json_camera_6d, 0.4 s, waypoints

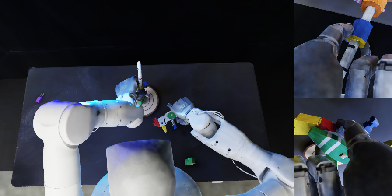R 132 73 1199, -3 21 98, 36 91 -19, 34, tips -48 -73 202, -47 -118 202, -26 -75 100, -5 -78 94, 13 -85 83. L -28 -47 1147, 37 1 93, -63 -73 25, 24, tips -42 80 195, -43 115 197, -25 76 99, -4 79 94, 15 84 84. Camera 1231, -1 -36 -93
{"right": {"position": [0.132, 0.073, 1.199], "rotation": [0.933, -0.346, 0.101, 0.360, 0.914, -0.188], "gripper": 0.034, "thumb": [-0.048, -0.073, 0.202], "index": [-0.047, -0.118, 0.202], "middle": [-0.026, -0.075, 0.100], "ring": [-0.005, -0.078, 0.094], "little": [0.013, -0.085, 0.083]}, "left": {"position": [-0.028, -0.047, 1.147], "rotation": [-0.684, 0.679, 0.265, -0.630, -0.734, 0.255], "gripper": 0.024, "thumb": [-0.042, 0.080, 0.195], "index": [-0.043, 0.115, 0.197], "middle": [-0.025, 0.076, 0.099], "ring": [-0.004, 0.079, 0.094], "little": [0.015, 0.084, 0.084]}}

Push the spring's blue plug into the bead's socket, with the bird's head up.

{"right": {"position": [0.121, 0.015, 1.195], "rotation": [0.903, -0.093, 0.419, 0.119, 0.992, -0.037], "gripper": 0.000, "thumb": [-0.048, -0.073, 0.202], "index": [-0.047, -0.118, 0.202], "middle": [-0.026, -0.075, 0.100], "ring": [-0.005, -0.078, 0.094], "little": [0.013, -0.085, 0.083]}, "left": {"position": [-0.027, -0.047, 1.147], "rotation": [-0.684, 0.680, 0.265, -0.630, -0.733, 0.255], "gripper": 0.000, "thumb": [-0.042, 0.080, 0.195], "index": [-0.043, 0.114, 0.197], "middle": [-0.025, 0.077, 0.099], "ring": [-0.004, 0.079, 0.094], "little": [0.015, 0.084, 0.084]}}
